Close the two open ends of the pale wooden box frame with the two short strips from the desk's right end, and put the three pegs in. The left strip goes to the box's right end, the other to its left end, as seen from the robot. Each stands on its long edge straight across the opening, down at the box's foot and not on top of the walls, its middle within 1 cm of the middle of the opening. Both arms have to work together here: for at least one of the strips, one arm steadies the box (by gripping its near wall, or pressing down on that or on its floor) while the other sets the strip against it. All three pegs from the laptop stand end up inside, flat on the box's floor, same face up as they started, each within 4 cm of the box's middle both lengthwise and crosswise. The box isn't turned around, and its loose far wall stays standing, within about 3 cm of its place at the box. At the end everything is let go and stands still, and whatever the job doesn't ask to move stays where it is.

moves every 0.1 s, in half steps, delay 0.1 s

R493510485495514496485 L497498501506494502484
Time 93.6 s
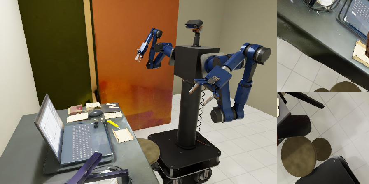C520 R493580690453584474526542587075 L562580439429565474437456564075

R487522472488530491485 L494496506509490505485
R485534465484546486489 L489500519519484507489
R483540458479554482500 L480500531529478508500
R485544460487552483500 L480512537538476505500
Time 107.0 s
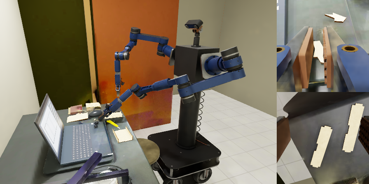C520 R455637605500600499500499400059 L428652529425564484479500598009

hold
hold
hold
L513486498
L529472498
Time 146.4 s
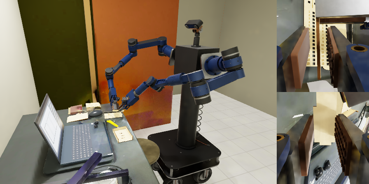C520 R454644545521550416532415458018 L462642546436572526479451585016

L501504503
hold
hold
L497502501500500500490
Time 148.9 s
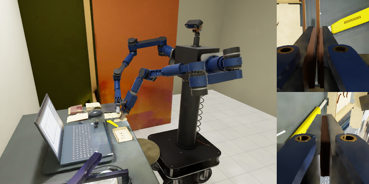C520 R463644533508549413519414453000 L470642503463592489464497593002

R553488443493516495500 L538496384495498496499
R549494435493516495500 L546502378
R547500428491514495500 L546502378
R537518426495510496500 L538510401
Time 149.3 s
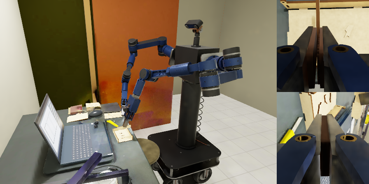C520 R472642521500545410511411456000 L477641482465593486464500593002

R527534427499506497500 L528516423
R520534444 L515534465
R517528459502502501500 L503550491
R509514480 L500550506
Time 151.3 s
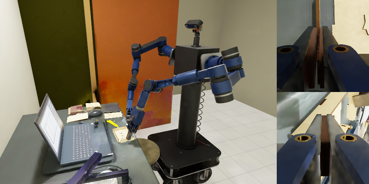C520 R480653506496545411508411455000 L482653470465593486463500593002

hold
hold
hold
hold
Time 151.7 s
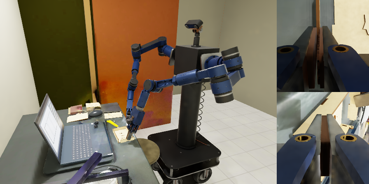C520 R480653506496545411508411455000 L482653470465593486463500593002

R500502500
hold
hold
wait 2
R500502500
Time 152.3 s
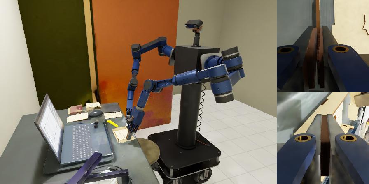C520 R480653506496545411508411455000 L482653470465593486463500593002

R500504500
hold
hold
hold
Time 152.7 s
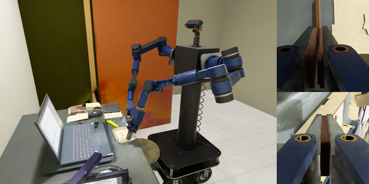C520 R480653506496545411508411455000 L482653470465593486463500593002

hold
L493506508
L487510519
L491510514
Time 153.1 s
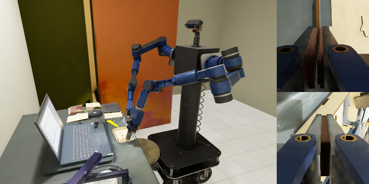C520 R480653506496545411509411455000 L481654471465593486463500593002

L498510506
L500508500
L500506500
L500506500
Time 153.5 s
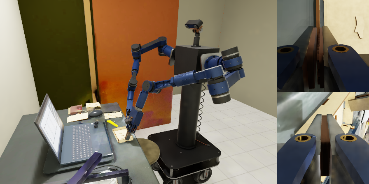C520 R480653506496545411509411455000 L480655472465593486463500593002

L500506500
hold
hold
hold
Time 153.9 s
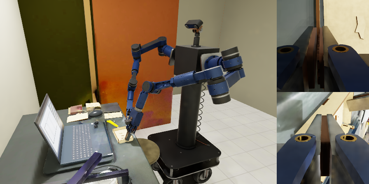C520 R480653506496545411509411455000 L480656472465593486463500593002

hold
L499498502
L500498506
L499498504
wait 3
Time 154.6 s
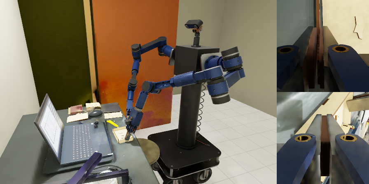C520 R480653506496545411509411455000 L480656473465593486463500593002

L500500500500498500516
L500500500500498500516
L500478500500500500513
L500458500
R484482498499500504500 L497442501
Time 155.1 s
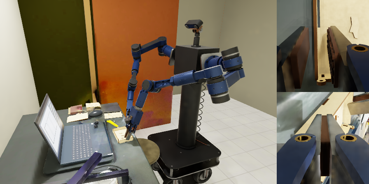C520 R480653506496545411509411455000 L480652473465593486463500593016

R465462496496502505500 L497436503500502500500
R453448496495502507500 L489424524500512506540
R446442497497502509500 L482416543498520512540
R447440513497498508540 L478416554496526516540
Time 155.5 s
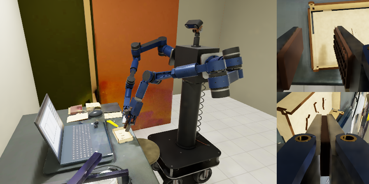C520 R472646505493543410511411456000 L478639477462592488469500595037

R454440526498494506540 L476414561496528518529
R475462551502490501533 L483436547498522512517
R500484570506486494514 L489458530497514508507
R508498565506488494500 L493480512499506504500
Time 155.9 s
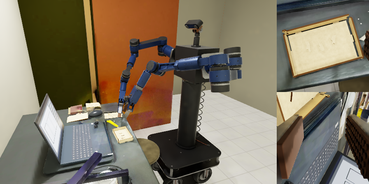C520 R467636515500544410515411456039 L474623488451587494487500599074

R511502553504492495500 L499494504
R509502527501496496500
R499500508
hold
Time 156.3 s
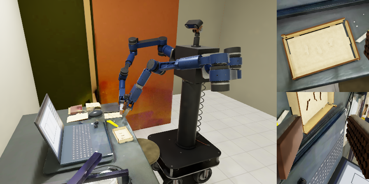C520 R468636521505546411515412456039 L474622489450587494488500599074

hold
hold
hold
hold
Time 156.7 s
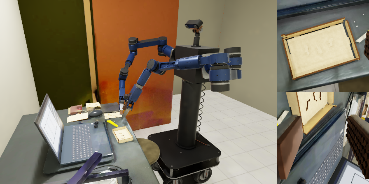C520 R468636521505546411515412456039 L474622489450587494488500599074

hold
hold
hold
hold
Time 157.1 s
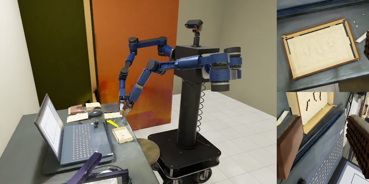C520 R468636521505545411515412456039 L474622489450587494488500599074

hold
hold
hold
hold
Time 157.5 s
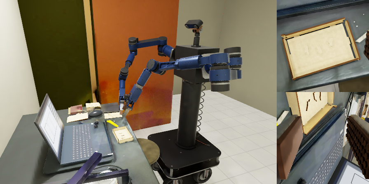C520 R468636521505545411515412456039 L474622489450587494488500599074

done
